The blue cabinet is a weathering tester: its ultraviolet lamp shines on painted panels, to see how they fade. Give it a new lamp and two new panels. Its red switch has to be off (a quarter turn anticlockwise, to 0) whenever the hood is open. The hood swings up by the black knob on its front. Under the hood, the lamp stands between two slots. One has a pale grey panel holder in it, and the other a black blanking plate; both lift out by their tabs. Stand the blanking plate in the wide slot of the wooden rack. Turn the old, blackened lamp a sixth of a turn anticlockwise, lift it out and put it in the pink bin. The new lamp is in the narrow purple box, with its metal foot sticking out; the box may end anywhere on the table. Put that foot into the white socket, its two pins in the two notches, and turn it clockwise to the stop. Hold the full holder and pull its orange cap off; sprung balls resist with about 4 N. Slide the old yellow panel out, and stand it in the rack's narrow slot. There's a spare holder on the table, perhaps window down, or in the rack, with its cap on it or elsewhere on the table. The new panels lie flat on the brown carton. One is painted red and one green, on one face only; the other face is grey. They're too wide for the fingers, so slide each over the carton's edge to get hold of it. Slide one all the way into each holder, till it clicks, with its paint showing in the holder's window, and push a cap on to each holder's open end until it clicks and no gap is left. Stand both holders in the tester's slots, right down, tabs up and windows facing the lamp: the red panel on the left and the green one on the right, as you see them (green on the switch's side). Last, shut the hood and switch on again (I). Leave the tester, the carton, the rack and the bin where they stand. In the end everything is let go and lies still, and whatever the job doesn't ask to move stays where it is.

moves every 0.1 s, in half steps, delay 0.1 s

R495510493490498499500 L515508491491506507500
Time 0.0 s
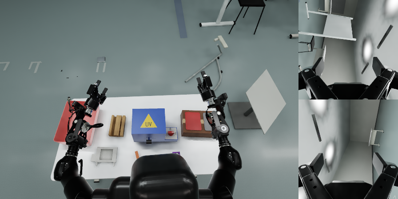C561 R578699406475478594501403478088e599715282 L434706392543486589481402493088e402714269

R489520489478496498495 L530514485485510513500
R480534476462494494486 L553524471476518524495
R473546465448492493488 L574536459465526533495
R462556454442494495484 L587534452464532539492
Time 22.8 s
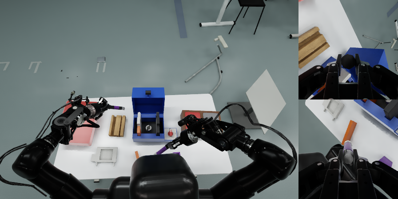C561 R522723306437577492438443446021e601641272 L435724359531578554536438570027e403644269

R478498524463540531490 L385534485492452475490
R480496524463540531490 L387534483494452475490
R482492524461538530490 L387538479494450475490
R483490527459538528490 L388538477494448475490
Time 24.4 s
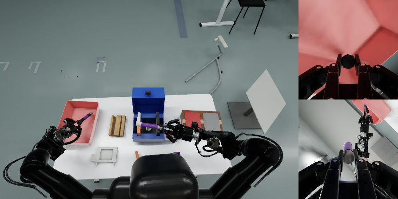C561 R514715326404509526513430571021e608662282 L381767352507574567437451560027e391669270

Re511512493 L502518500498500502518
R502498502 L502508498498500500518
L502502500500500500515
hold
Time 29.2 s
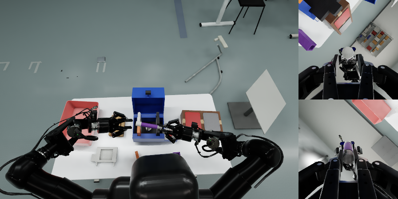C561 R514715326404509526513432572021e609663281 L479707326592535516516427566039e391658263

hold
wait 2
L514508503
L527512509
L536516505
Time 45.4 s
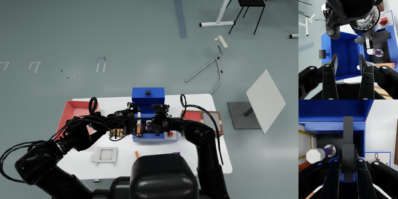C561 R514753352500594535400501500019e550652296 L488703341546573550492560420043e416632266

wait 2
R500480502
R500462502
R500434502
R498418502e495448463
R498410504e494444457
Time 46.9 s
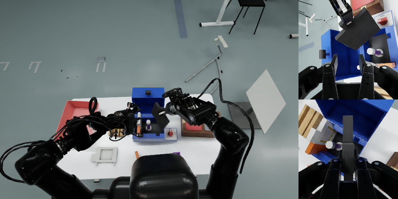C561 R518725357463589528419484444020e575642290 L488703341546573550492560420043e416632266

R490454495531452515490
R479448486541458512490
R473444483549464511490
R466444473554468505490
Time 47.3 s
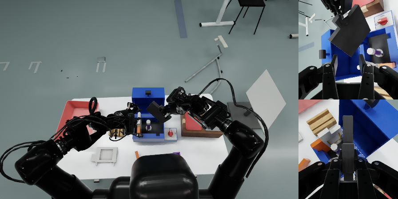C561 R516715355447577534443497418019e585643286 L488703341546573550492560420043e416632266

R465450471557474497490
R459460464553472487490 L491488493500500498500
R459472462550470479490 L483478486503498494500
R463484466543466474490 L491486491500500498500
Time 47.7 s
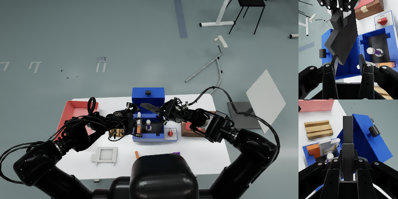C561 R509706349442563551462534414019e590638279 L487702340547572551493560420043e415632266

R467496467533466469490 L500500500497500506500
R478500478525474474490 L511514511
R484500482516480481490 L521524514e515508530
R493500491507490491490 L515518507e506510521
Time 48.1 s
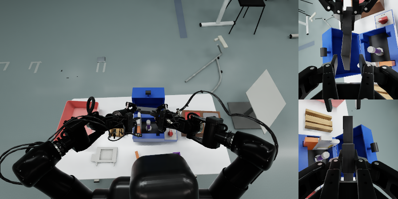C561 R503706343443563553489558419019e586634277 L487703342545573551493560420043e415632265

R494498497 L506508501
hold
hold
hold
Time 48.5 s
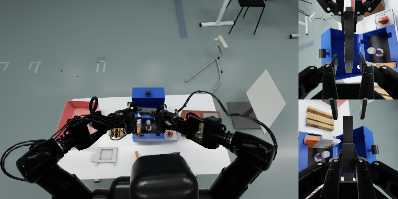C561 R502706342443564552492559420019e584634277 L488704342545573550493559420043e416633268

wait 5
L509512507
L517524514
L521530516
L519530516500500502500
L511518509
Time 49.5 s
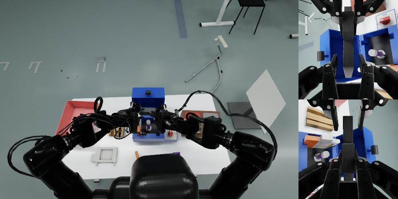C561 R502706342443563552493559420019e584634277 L491709345545574551492560420043e419634272

L504506502
L502498502500498500460
L502500500500498500460
L502498500500500500470
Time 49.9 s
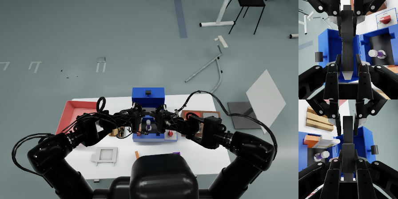C561 R502706342443563552493559420019e584634277 L492710346544574551492559420025e421634273

L500498498500500500481
L500498498500500500481
L502500498500500500481
L502500498
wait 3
R500500500500500500520
R500500500500500500520
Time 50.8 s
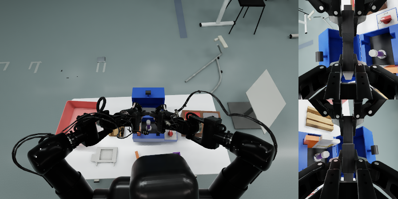C561 R502705342443563552493560420020e584634277 L492710346544574551492559420019e421634273

R500500498500500500516
R502504498 L500496504
R502504498 L500496504
R502504498 L500496504
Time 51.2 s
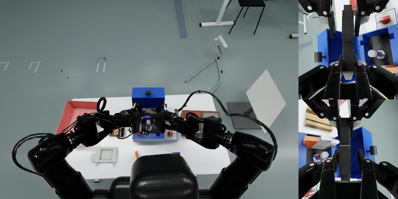C561 R502705342443563553492560420038e585633276 L493710345544574550492559420019e421634273

R502504498
R502504498
R502504498
R511494491
R518484482
R529466475502496504500 L486504501497492494490
R535456469501494506500 L474508502493482487490
R522460478502482520500 L449518505486466479490
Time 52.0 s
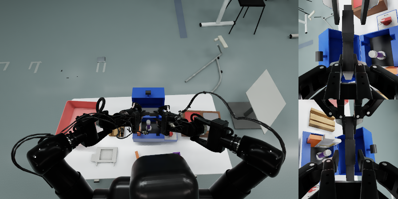C561 R506701337441563551494560420038e590634272 L491710346544574551497558419019e419635273

R505470484505468535500 L433522504480456474490
R507486489504466541507 L422526501479450472490
R507488487504466541507 L422526499479448470490
R509492487503470536500 L418532492477446472490
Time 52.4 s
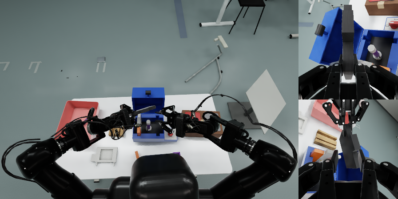C561 R507694332417543536499562422042e602641271 L478714346541572556534544417019e410639269

R511492489503470534500 L415534486477446472490
R511492493502476524500 L410542477478444474490e441540462
R512496499501484514500e516542518 L404550473478442478490
R504498498501492508500e519536508 L409560483484442478490
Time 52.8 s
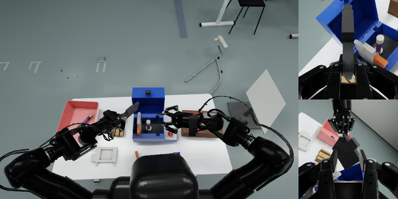C561 R509691329405524518501564423044e606649275 L460722343532574560572522434019e399645264

R504498504 L408564499488440481490
L413576504490440483490
L419580506495440485490
Re512518497 L442586499495450489490
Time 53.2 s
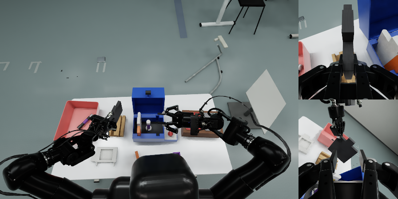C561 R510691329404521516501564423044e608654276 L442734344514574566596506472019e395651263

Re514522497 L461590492495460491490
L484574495496480496490
L499562492
L502534496
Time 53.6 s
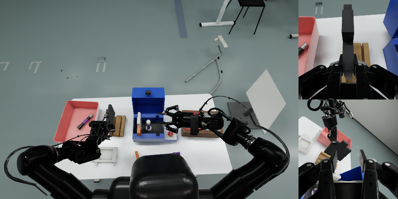C561 R510691329404521516501564423044e610656276 L434748344502574567600501496019e398656273

L501514494e511496511
Le510492505
hold
hold
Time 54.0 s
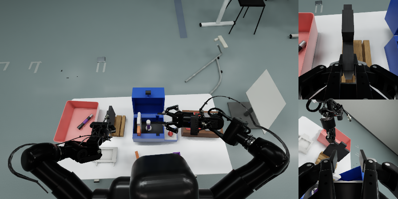C561 R510691329404521516501564423044e610656276 L434751344502575566600501496019e400657275

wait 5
L500506500500502500490
L500510500500504498490
L498512498
L494510499e513494511
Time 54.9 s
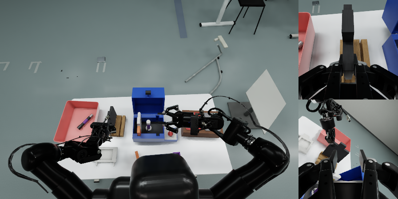C561 R510691329404521516501564423044e610656276 L435752343505575566600500493019e400657276

L496510500e519490516
L498506502
L500506502
L498508502
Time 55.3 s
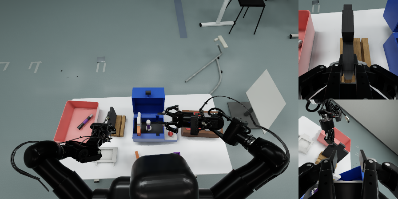C561 R510691329404521516501564423044e610656276 L435754343505575566600500493019e402656278

L498510500
L498508500e517494514
L498508500e519494514
L500508500
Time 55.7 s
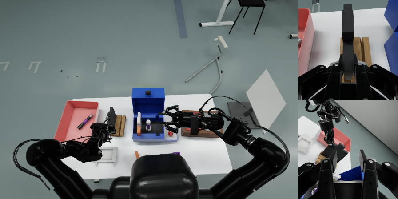C561 R510691329404521516501564423044e610656276 L435756343504575566600500494019e404657279

L500508500
L500510498
L500506500
hold
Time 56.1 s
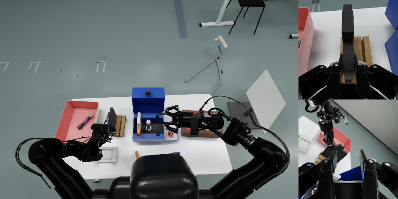C561 R510691329404521516501564423044e610656276 L435757343504575566600500493019e405657280

hold
hold
L500514500
L500524500
L500524500
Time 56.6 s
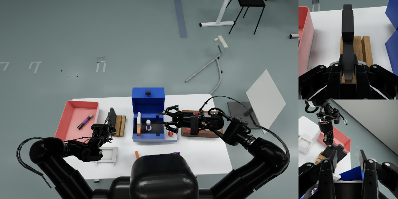C561 R510691329404521516501564423044e610656276 L435758344504575566600500493019e405658281

L500520500
L500510500502500500520
L500504500500500500520
L500502498500500502516
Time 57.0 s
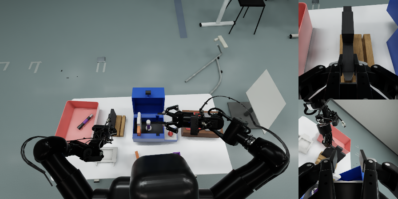C561 R510691329404521516501564423044e610656276 L435761344504574567600500493028e406660283

hold
L500502496
L498504496
L498504498
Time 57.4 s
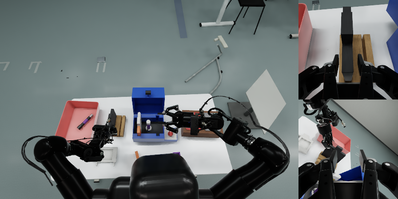C561 R510691329404521516501564423044e610656276 L435761344504574567600501493038e406660283

L496504498
L496502498
L496490484
L494480473
L497458468496500498500
L499440466
L528432497494500495500
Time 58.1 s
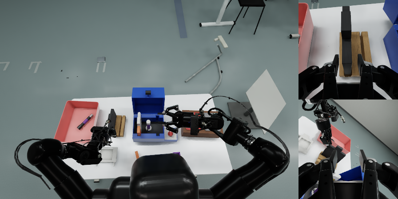C561 R510691329404521516501564423044e610656276 L435756338505575566600500492038e404655279

L556436523491502493500
L587446536495504493500
L597466533494502495500e572470541
L605482518494502497505e588472546
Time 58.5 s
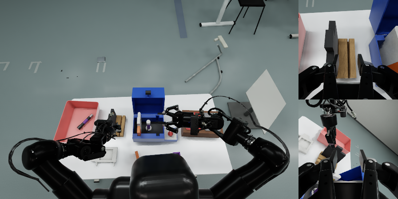C561 R510691329404521516501564423044e610656276 L447745342508579561600495493038e408648277

L606480510498502500505
L607486494498500502500
L606490486498498504500
L595514489499494510500e626496532
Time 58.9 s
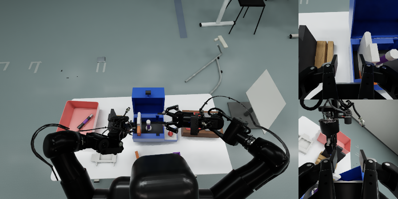C561 R510691329404521516501564423044e610656276 L469741343508581559600494495042e426645285

L583536496501492514500e644510530
L547540509501498512500
L518536518
L497524512
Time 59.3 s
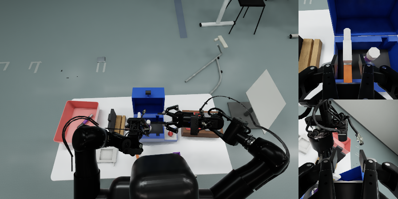C561 R510691329404521516501564423044e610656276 L482747344501580559600500498042e446646290

L496512500e518500498
L498504498e516494496
hold
L496500502
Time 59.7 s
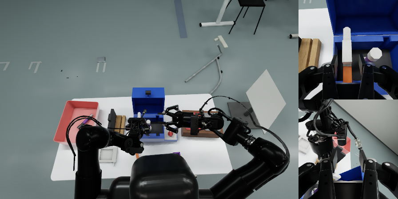C561 R510691329404521516501564423044e610656276 L482749344500581559600501498042e449647291

L496502500
L496502500
L496502500
L496502500
L496502500
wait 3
L499508506
L499516512
L500524516e526512504
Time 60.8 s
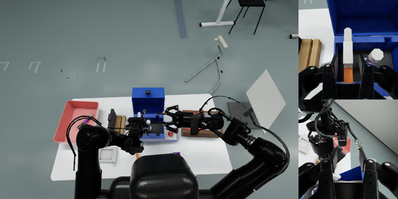C561 R510691329404521516501564423044e610656276 L482750345500581559600501499042e449648291

L500526518e530514505
L500522520
L500522516
L499514508
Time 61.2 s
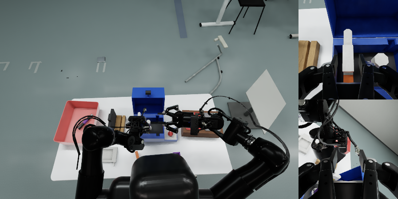C561 R510691329404521516501564423044e610656276 L482754349500581559600501499042e452650292

L500504502
L500500500502500500460
L502500500502500500460
L500502498500500500471
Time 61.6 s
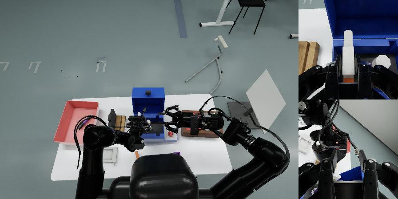C561 R510691329404521516501564423044e610656276 L482755350500580560600501499024e453652293

L500502498500500500481
L500502498500500500481
L500502498498500500481
hold
hold
